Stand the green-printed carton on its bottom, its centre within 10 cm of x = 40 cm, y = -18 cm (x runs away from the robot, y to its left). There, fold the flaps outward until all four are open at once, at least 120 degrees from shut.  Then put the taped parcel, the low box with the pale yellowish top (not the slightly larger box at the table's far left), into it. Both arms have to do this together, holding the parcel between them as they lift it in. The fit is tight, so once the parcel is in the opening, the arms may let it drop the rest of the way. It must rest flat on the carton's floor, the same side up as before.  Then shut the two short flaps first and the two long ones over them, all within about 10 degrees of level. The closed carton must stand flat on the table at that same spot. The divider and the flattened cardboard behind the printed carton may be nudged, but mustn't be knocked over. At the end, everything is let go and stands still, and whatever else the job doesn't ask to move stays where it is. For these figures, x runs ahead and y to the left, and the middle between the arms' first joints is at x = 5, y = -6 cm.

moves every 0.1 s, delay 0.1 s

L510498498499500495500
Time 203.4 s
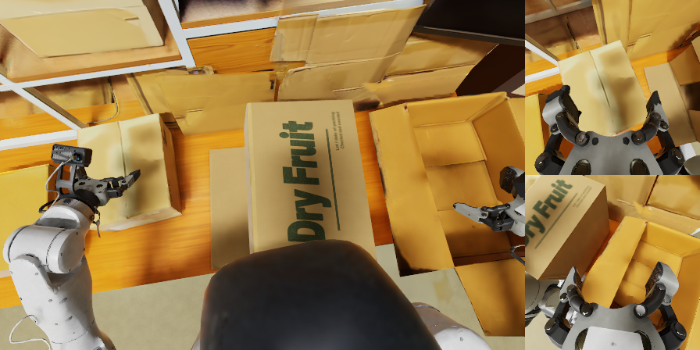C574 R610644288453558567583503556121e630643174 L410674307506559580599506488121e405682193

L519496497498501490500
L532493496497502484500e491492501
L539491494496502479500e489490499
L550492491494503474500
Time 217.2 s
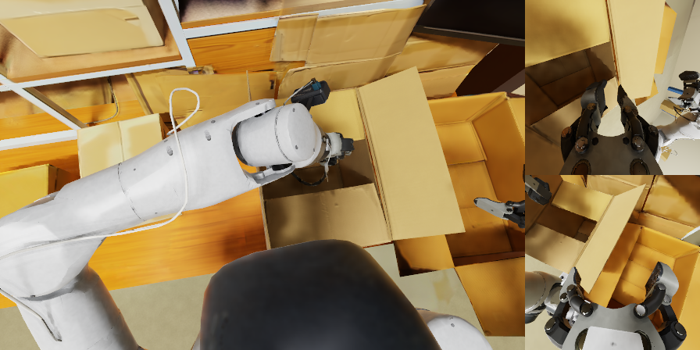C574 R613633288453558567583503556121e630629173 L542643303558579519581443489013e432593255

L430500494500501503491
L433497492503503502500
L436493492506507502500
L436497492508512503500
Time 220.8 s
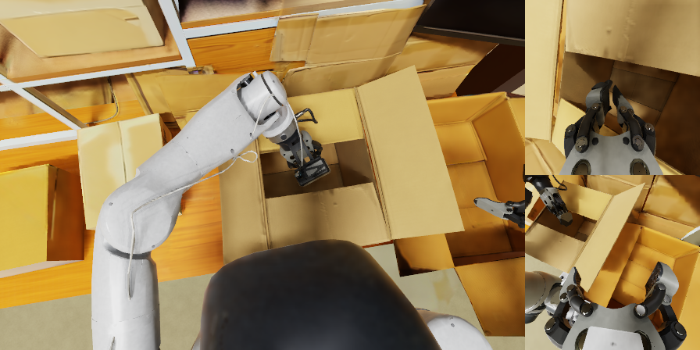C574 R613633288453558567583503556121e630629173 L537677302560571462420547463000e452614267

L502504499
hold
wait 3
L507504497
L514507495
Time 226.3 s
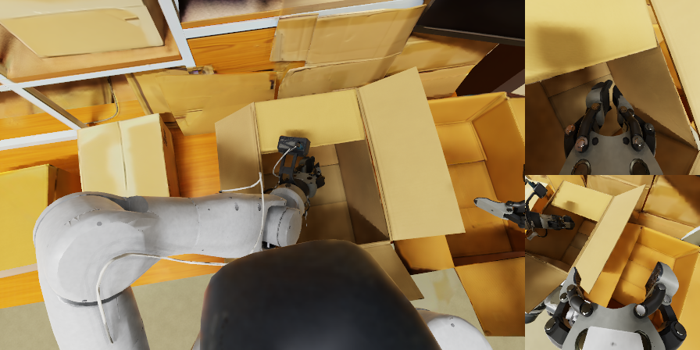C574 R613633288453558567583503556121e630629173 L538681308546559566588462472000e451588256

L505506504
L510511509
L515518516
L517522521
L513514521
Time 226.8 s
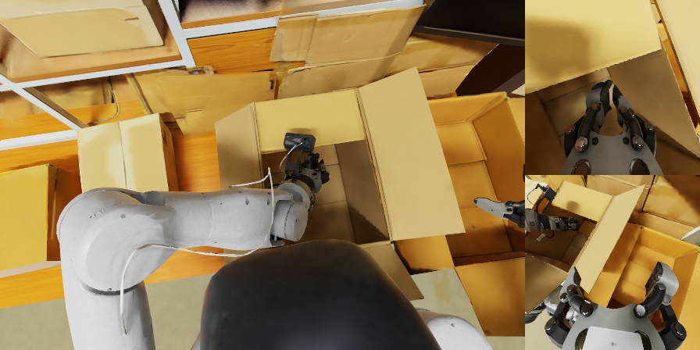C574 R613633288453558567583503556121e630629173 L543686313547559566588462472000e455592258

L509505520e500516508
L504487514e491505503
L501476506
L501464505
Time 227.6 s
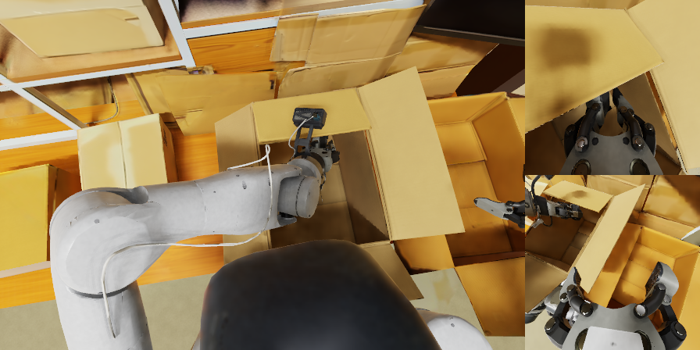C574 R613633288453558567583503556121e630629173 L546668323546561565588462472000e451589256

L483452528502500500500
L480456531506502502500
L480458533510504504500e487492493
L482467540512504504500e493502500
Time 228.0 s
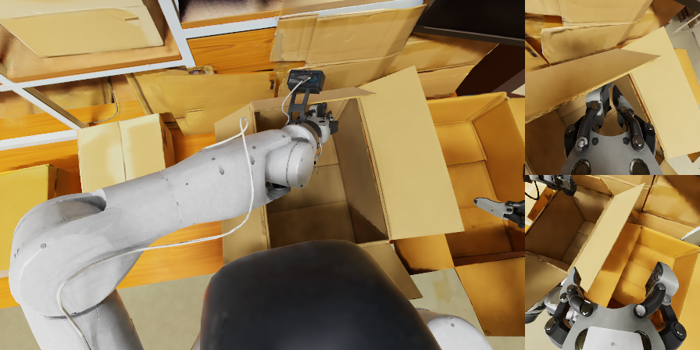C574 R613633288453558567583503556121e630629173 L540653333547558566588465468000e447585253

L487473547512504503500
L488487552511504505500
L488495554511504505500
L487507552511503505500e508530520
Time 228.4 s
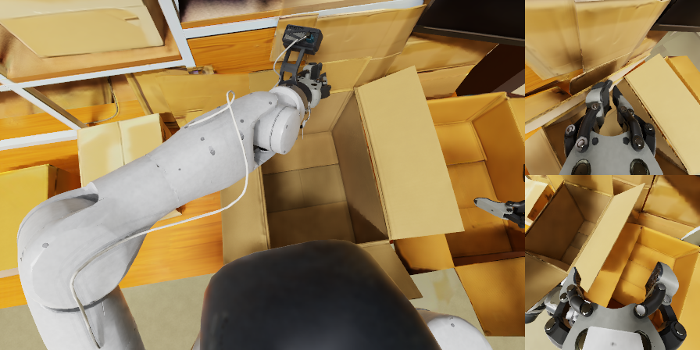C574 R613633288453558567583503556121e630629173 L536643352550548572586476456000e448588255

L487515549511503505500e508537521
L492519536506503502500
L494519526503501501500
L496513517
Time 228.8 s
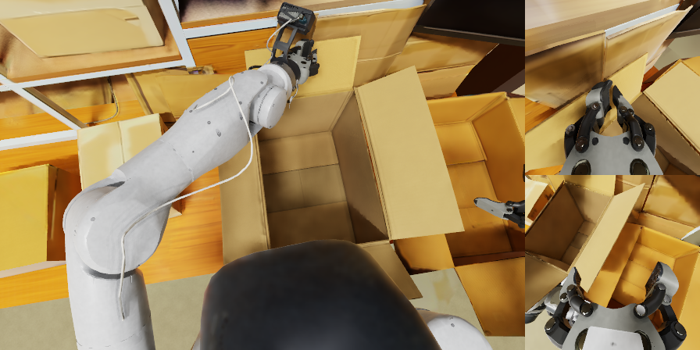C574 R613633288453558567583503556121e630629173 L533648369552541575585487449000e451599262

L497510510
L493506500
L490502491
L478499480
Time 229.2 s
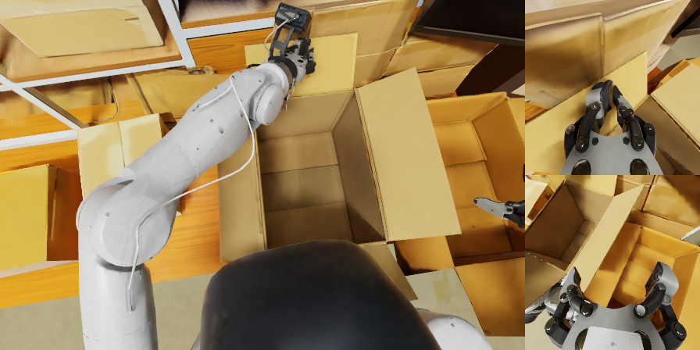C574 R613633288453558567583503556121e630629173 L532651372552541575585487449000e451602263

L470496473
L453496466497498501514e446481480
L443498461494496501506e438484473
L438496462492494500514
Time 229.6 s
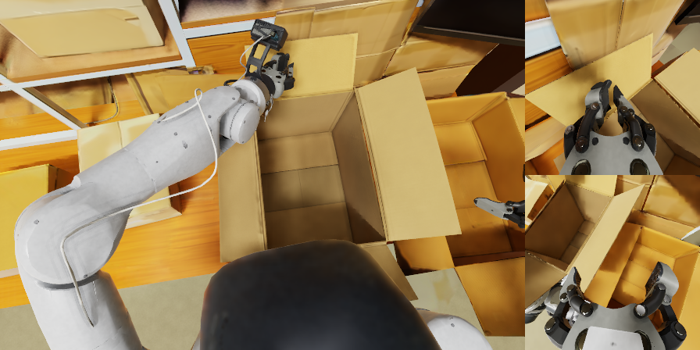C574 R613633288453558567583503556121e630629173 L516651361549544575586487451005e435595257

L437497463490494500509
L434498466490493500523
L431500467490492500517e450502460
L432502468490492501526e452509460
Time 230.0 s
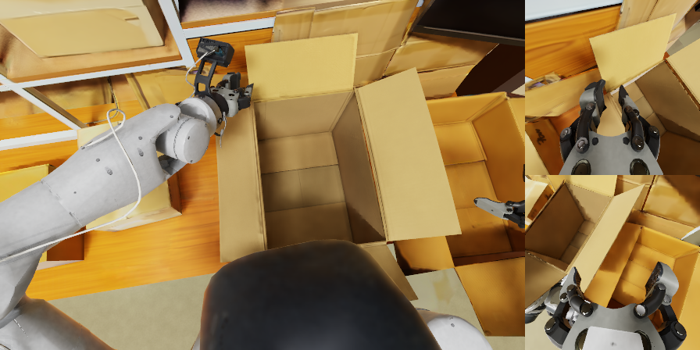C574 R613633288453558567583503556121e630629173 L490651347542555572591481462025e414589243

L433501470490492500518
L434501471490492500526
L431503472490492500518
L431505472490492500526e469521460
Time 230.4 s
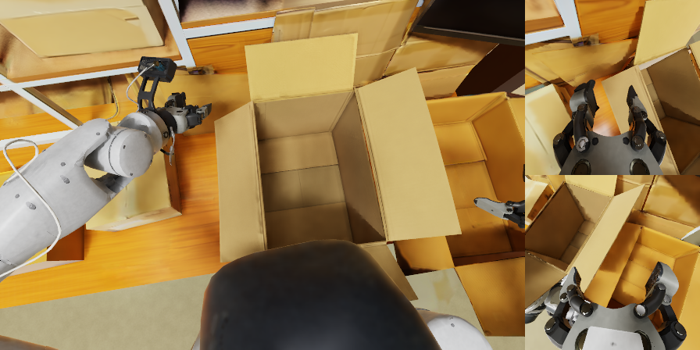C574 R613633288453558567583503556121e630629173 L462653335533567567594478475056e398593227

L431506473490492500518e472526463
L433508474491492499525
L431509475491492500517
L431512475490492500526
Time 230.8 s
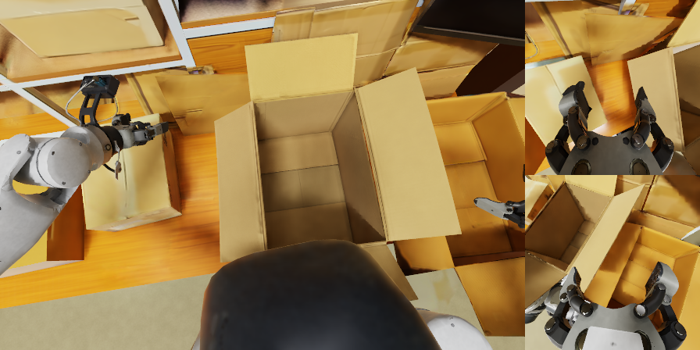C574 R613633288453558567583503556121e630629173 L430657322525578558597476490091e387602212

L432514476490492500518e488524478
L432519476490492500522e490525482
L434522476490492500514
L437530477490492500508
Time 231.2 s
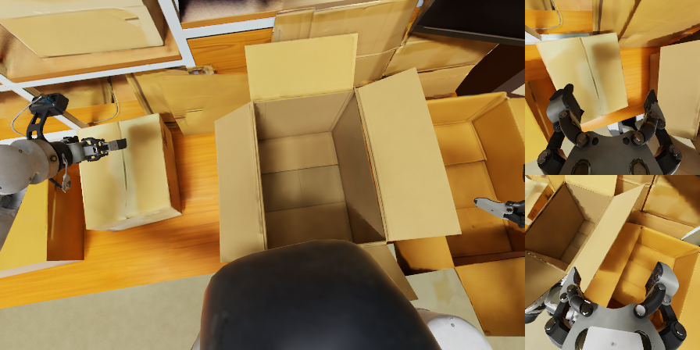C574 R613633288453558567583503556121e630629173 L406664314519585549597477502116e383609205

L439537478490492500500
L453548482494494500500
L466554486498497500500e496520496
L484545490e497517499
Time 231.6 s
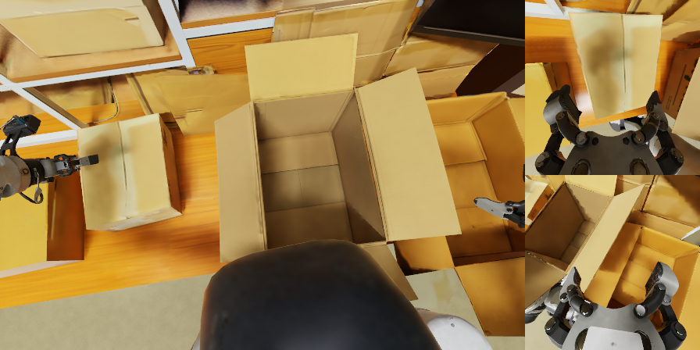C574 R613633288453558567583503556121e630629173 L384682307515590542597478512120e382614203

L494531495
L500513500
L500505500
hold
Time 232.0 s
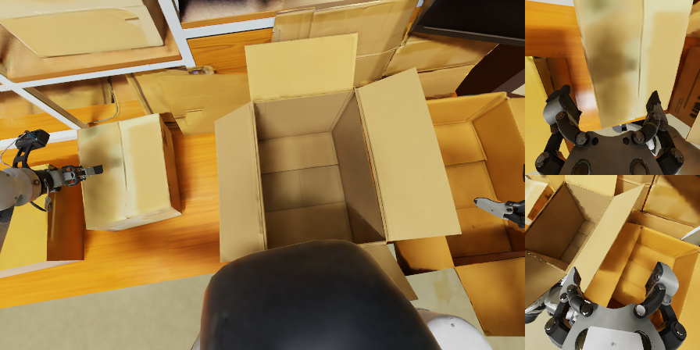C574 R613633288453558567583503556121e630629173 L382690306515590541597478513120e381617203

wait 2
R499500501e501500501
R497500504500499502500e503501504
R493499508501497503500e506503509
R489499513501495505500e510505515
R485499517501494507500e512506521
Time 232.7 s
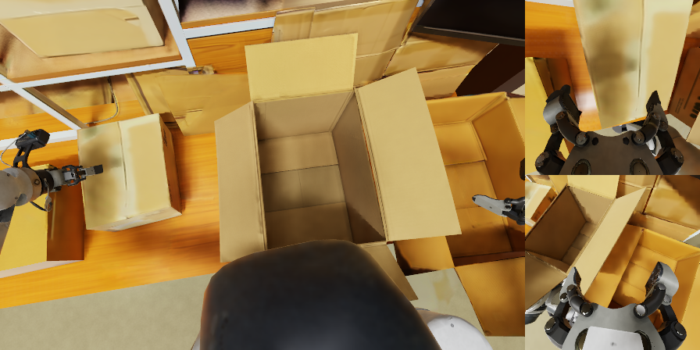C574 R611633290450556566582505558121e632630176 L382690306515590541597478513120e381617203

R481498520501492508500e514507526
R477498523501491509500e515507531
R473498526501490510500e515507536
R468498528500489511500e515507541
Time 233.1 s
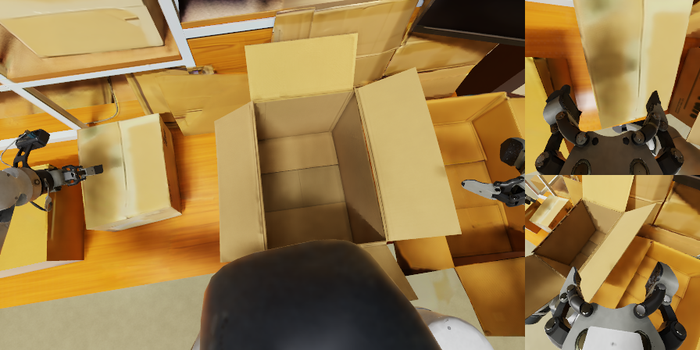C574 R604632299437548561574512566121e637632186 L382690306515590541597478513120e381617203

R463498530500488511500e513506547
R457498531499487510500e511505552
R451499531498486510500e508503556
R446499531498485509500e504501560
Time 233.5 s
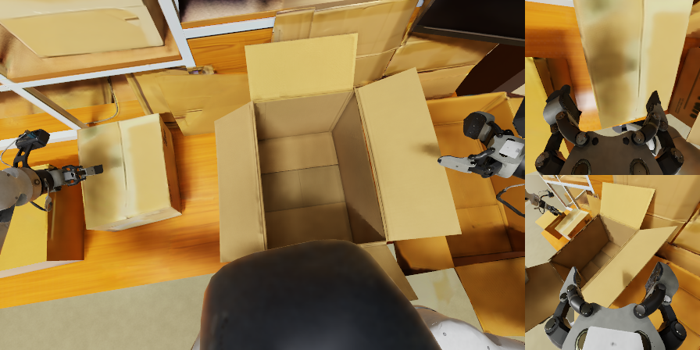C574 R587631313420536548558524578121e642634207 L382690306515590541597478513120e381617203

R441501530497485508500e499498562
R435501527496485507500e493495564
R430503524496485505500e487492565
R426503521496485503500e481489565
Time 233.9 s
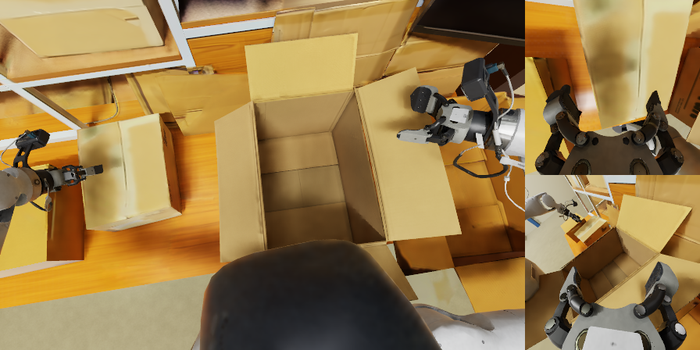C574 R564632325409529530539533586121e641633231 L382690306515590541597478513120e381617203

R423506516495485501500e474485564
R420508512496485499500e468482562
R418511508497486497500e462479559
R417513503497487495500e456476554
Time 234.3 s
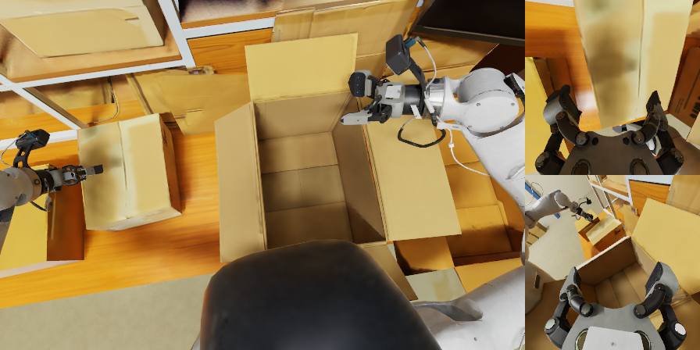C574 R537635332405529513524538589121e632628252 L382690306515590541597478513120e381617203

R419516498498487493500e451474548
R421518494500488491500e446473542
R424520491502489489500e443472535
R428522489503490489500e440472528
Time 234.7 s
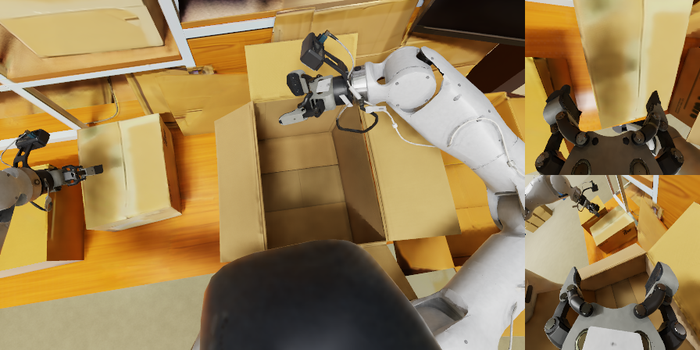C574 R506641333408539497513538592121e614618271 L382690306515590541597478513120e381617203

R432523487505491488500e438472521
R437524486506492487500e437473515
R441523485508492488500e437475508
R446523486510493488500e438477502
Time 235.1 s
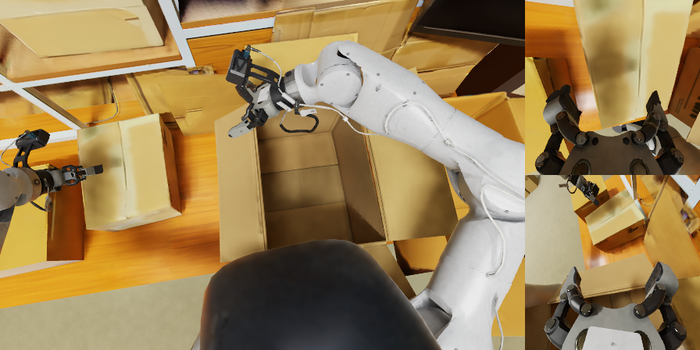C574 R480650329416553490508531595121e590608279 L382690306515590541597478513120e381617203

R451522486511493488500e440479497
R455520486511493488500e441482492
R459518487512493489500e444485488
R462516488513494490500e449487485
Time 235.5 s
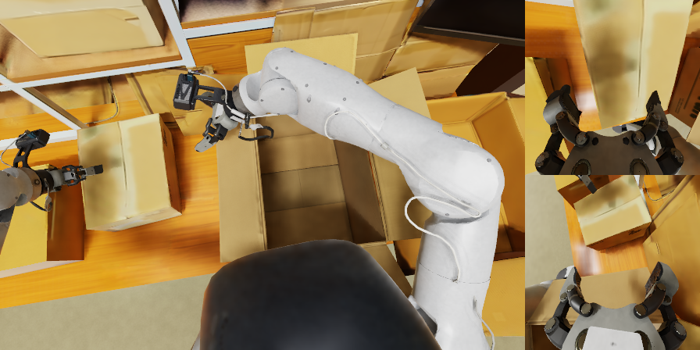C574 R461658325426567491503516599121e568600279 L382690306515590541597478513120e381617203

R466514488512494491500e453490483
R469511489512494492500e457492482
R473509490512495493500e463494482
R476508490511495494500e468496482
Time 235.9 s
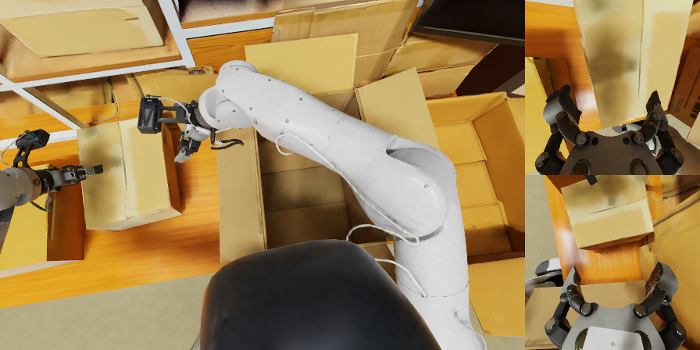C574 R448662321435576498496500600121e550596273 L382690306515590541597478513120e381617203

R479507491509496495500e472498483
R483505492508496496500e477499485
R486503494507496497500e482499488
R490502496505497498500e487500491
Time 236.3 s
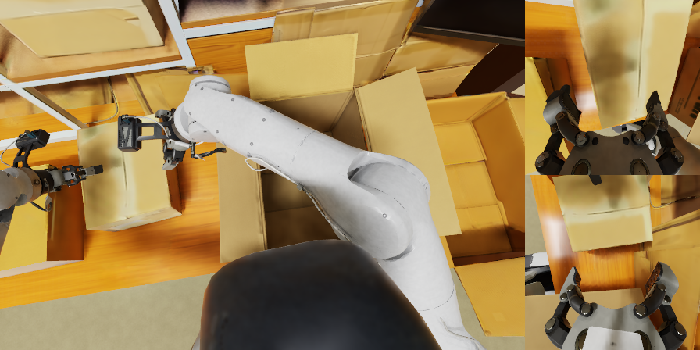C574 R440664318440580503491489599121e539595267 L382690306515590541597478513120e381617203

R494502498503499498500e492500494
R498501499e497500497
hold
hold
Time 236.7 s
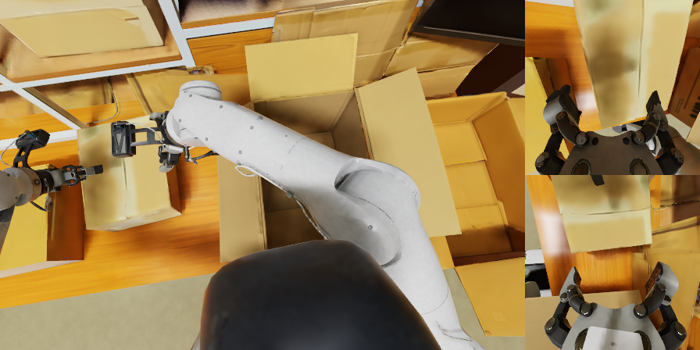C574 R438665318442581505489486598121e536596266 L382690306515590541597478513120e381617203

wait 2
R499509500 L501501499499501499500
R499517500 L502503498498501498500
R499536499500500500492 L503509497495502495500
R499548498500500500492e502524516 L504514497494504492500
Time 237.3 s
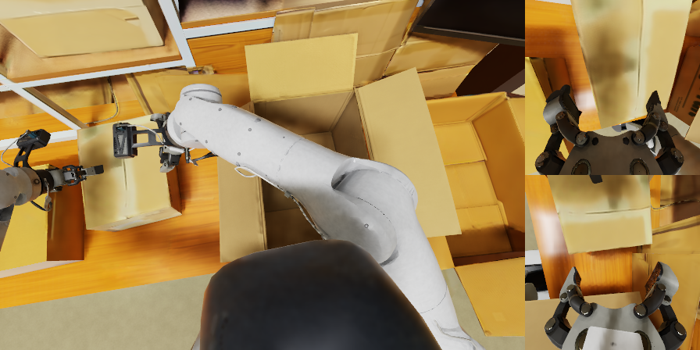C574 R437670319441580507490484598119e536599267 L383691306520590538596474511120e382617206

R501557496499499499489e502531520 L502520498492504489500
R499555495497500501493 L501524497490505487500
R499554497498500500490 L499527498492504491500
R499555498499500499493 L499527499494502495500
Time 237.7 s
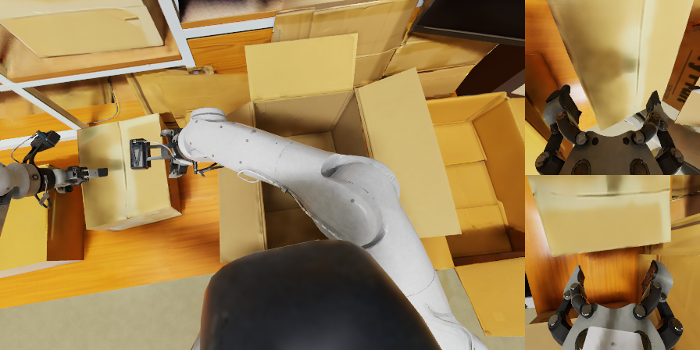C574 R437689318441580507489484598108e535608272 L385697305535589528592461508120e384617216

R497552497499500500491e497540510 L504522499497501497500
R496549496499500500494e498542509 L506517500
R492530495497501501495 L506508501
R491513496 L507502501
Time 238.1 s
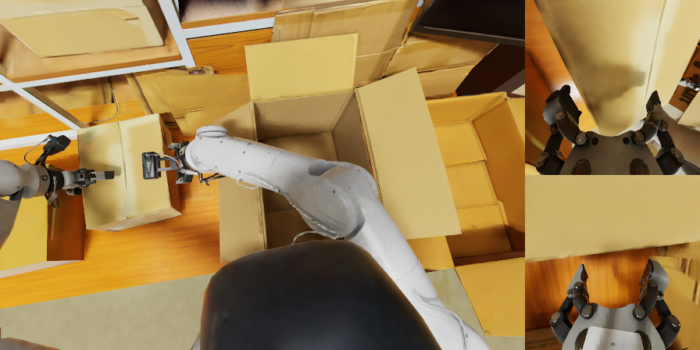C574 R435708318442581507489484598098e533621275 L386705305539589524590458509120e385619221

R489503496 L508500502
R490501495e498514500 L509500502
R490501495e499514501 L509499502
R489500495 L511499503
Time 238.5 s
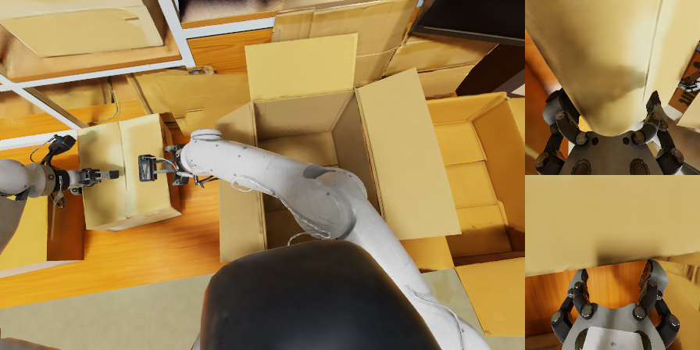C574 R432710317442581507489484598097e531627274 L389706305538589524591459509121e385619221

R489499495 L512499503
R488498493 L513498502e499504498
R490498492 L512498502e499504498
R491497491e501505501 L512498502
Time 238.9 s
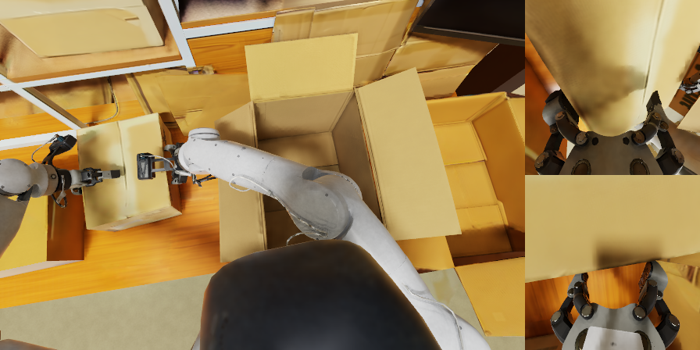C574 R431711318443582507490484598097e531630274 L389706306536590525591460511121e385619221

R491497491e501505501 L512498502
R491497491498499503500 L512498502
R491497491498499503500 L512498502
R492497491498499503500 L512498502
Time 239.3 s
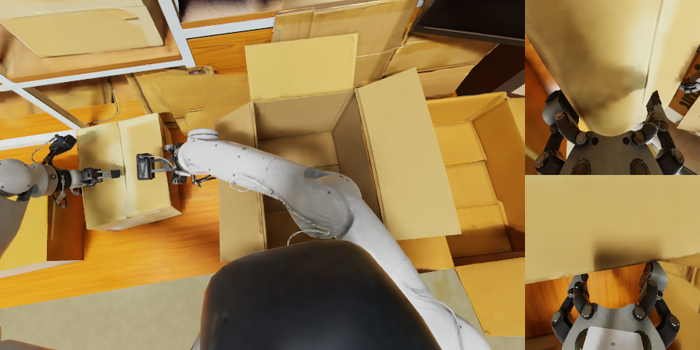C574 R431711319443582508490483598097e531631274 L389706306536590525591460511121e385620220

R492497491498499503500 L512498502
R492497491498499502500 L512498502
R492497491499499502500 L512498502
R491493490499499502500 L515495502
R491490489498498502500 L517491502
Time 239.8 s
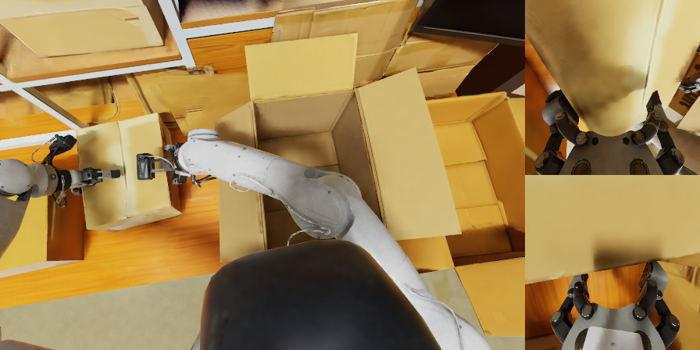C574 R431711319444582508490483598097e532630275 L389706306536590525591460511121e384619220

R495478489498498503500 L521479501
R498466489498499504500 L524468502501502498500
R504449488499499504500e526467512 L529451503502503498500
R508437487499499504500e532461512 L533439501502504498500
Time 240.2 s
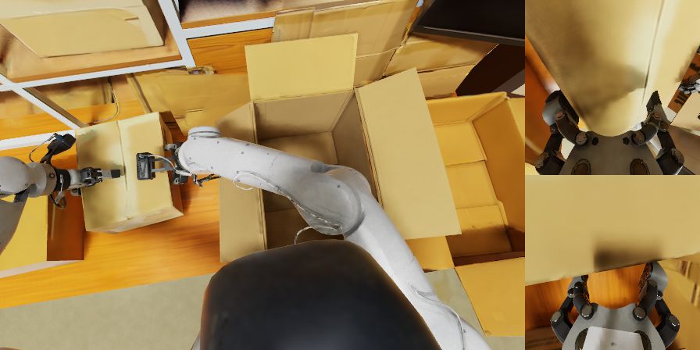C574 R435702317445583508489484598097e537622276 L393697303536591523591461513121e384617215

R510430485498499505500 L535433500503504498500
R511430483499499505500 L536433498503504498500e498495482
R512431480499500505500 L537435496503505498500e498497486
R514431478499500504500 L538435495504506497500
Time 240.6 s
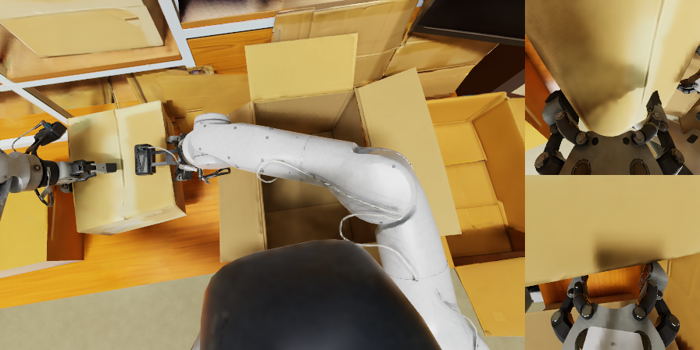C574 R443682314445583508491484598097e549608278 L401677301536591522591461513121e383614209

R518433476499500504500 L541438493503507498500
R520434476500500505500 L543439492503507498500
R526439475500501505500 L549444491502507498500
R531443476500501505500 L554447491502507498500
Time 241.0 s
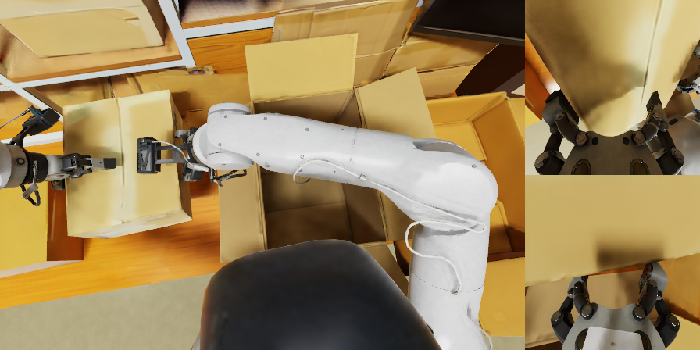C574 R455661308446583511495484599097e564594275 L412655297537590522591460508121e383611207

R538449478500500505500 L560454492502507499500
R541454480500500505500 L564459492502507499500
R545461482499500505500 L568466494502507499500
R547465485500499505500 L569471495502506499500
